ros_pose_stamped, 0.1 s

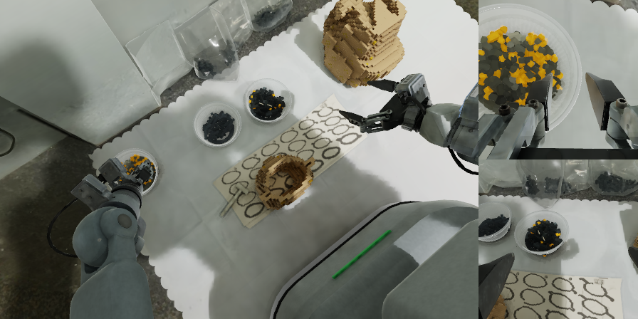R 309 -208 248, 81 12 -57, 14 -99 0, 101. L 517 290 96, 55 -24 -80, 2 -95 30, 31. Camera 244 164 790, 18 -13 -97, -60 -80 0
right_pose: {position: {x: 0.3085, y: -0.2084, z: 0.2479}, orientation: {x: -0.884, y: -0.063, z: -0.461, w: 0.035}}
right_gripper: {position: 0.1014}
left_pose: {position: {x: 0.5173, y: 0.2900, z: 0.0963}, orientation: {x: 0.948, y: 0.052, z: 0.280, w: 0.142}}
left_gripper: {position: 0.0307}

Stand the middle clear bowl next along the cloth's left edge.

left_pose: {position: {x: 0.5167, y: 0.2517, z: 0.0983}, orientation: {x: 0.949, y: 0.027, z: 0.277, w: 0.150}}
left_gripper: {position: 0.0308}
